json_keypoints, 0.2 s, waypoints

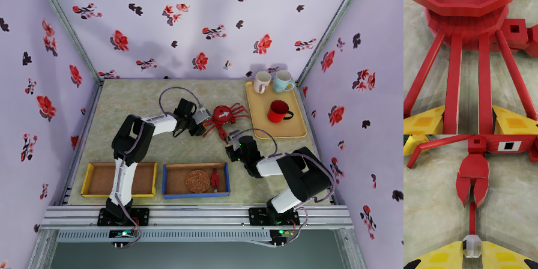R 313 -147 22, 70 36 -61, 45 -89 0, 15. L 425 -16 19, 31 -61 -73, -90 -44 0, 33. Camera -174 2 949, 51 -1 -86, -1 -100 1
{"right": {"points": [228.1, -190.4, 95.7, 304.5, -131.6, 22.2, 320.5, -163.1, 22.0]}, "left": {"points": [388.1, 57.3, 106.3, 401.0, -28.0, 18.8, 448.4, -4.5, 18.9]}}

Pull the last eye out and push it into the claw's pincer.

{"right": {"points": [240.6, -181.8, 99.7, 319.7, -125.2, 27.8, 333.3, -152.3, 27.8]}, "left": {"points": [387.3, 57.7, 105.3, 401.0, -26.1, 17.4, 442.7, -5.8, 16.8]}}
